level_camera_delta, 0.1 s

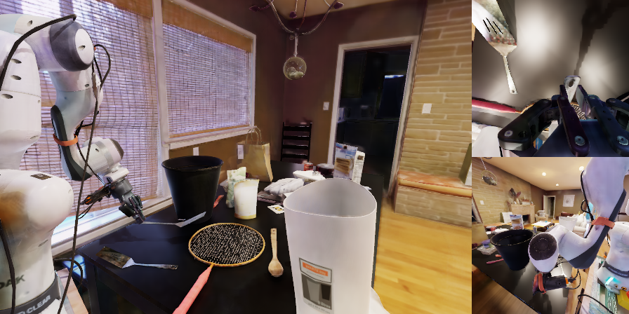R -365 440 847, 50 86 -9, 0 11 99, 20. Camera 539, 0 22 98, 100 -1 0

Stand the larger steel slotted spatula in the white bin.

R515489493497501499480
